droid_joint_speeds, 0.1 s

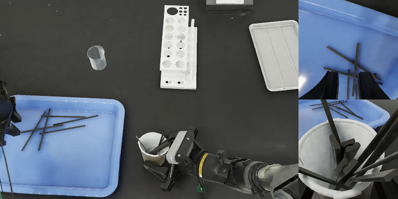R joints 31 119 -43 -44 -51 18, 311 22 44, 37 83 -41, 91 -41 -2, 54. L joints 15 113 -82 -5 68 -87, 361 366 77, 0 -9 -100, 97 22 -2, 19. Camera 5 -3 862, 48 5 -87, 4 -100 -4

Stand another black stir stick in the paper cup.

[0.00, 0.00, 0.00, 0.00, 0.00, 0.00, 0.45, -0.06, 0.11, -0.09, 0.16, 0.03, -0.13, 0.79]
